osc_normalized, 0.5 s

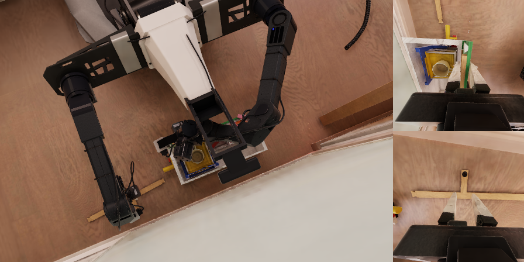R 285 -384 59, 26 2 -96, 6 -100 0, 31. L 165 -110 211, -1 -26 -97, -100 4 0, 16. Camera 328 -115 1494, -13 6 -99, 42 91 0

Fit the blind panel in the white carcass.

[0.000, 0.000, 0.000, 0.000, 0.000, 0.000, 0.37, -0.008, 0.001, -0.044, 0.000, 0.000, 0.000, 0.99]
